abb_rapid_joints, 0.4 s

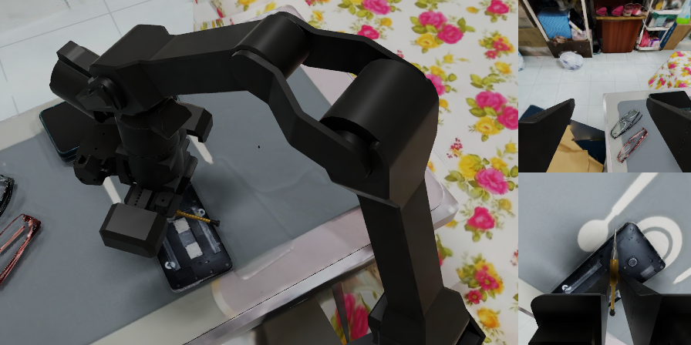R joints 29 110 72 -53 0 -19, 296 -66 25, 0 0 -100, 74 -67 0, 7. L joints 1 70 74 -43 1 0, 355 231 289, 77 -1 -63, 0 -100 2, 86. Camera -123 7 728, 50 -23 -84, -42 -91 -1
T_ROB_R: MoveAbsJ [29.3,109.9,72.3,-52.5,0.1,-19.0], vmax, fine, tool0;
T_ROB_R: g_MoveTo 6.7;
T_ROB_L: MoveAbsJ [0.7,69.9,73.6,-43.0,1.2,-0.5], vmax, fine, tool0;
T_ROB_L: g_MoveTo 86.0;

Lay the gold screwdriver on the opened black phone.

T_ROB_R: MoveAbsJ [28.9,110.3,72.1,-52.3,-0.2,-19.3], vmax, fine, tool0;
T_ROB_R: g_MoveTo 18.9;
